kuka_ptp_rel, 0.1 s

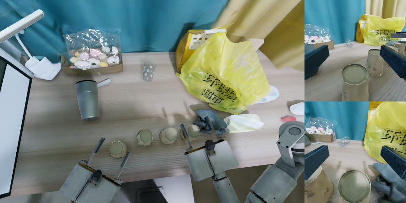R joints -40 94 -37 -107 -35 116 108, 398 -155 123, 97 21 -12, 21 -98 0, 94. L joints 117 97 -65 -98 52 -15 -33, 337 149 126, 84 -54 -2, -54 -84 -1, 94. Camera 312 75 704, 30 -12 -94, -10 -99 10

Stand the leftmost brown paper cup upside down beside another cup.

R: GRIP(93.3)
L: PTP_REL {A1 0.00, A2 -0.10, A3 0.15, A4 -0.20, A5 0.04, A6 0.22, A7 -0.11}
L: GRIP(94.0)
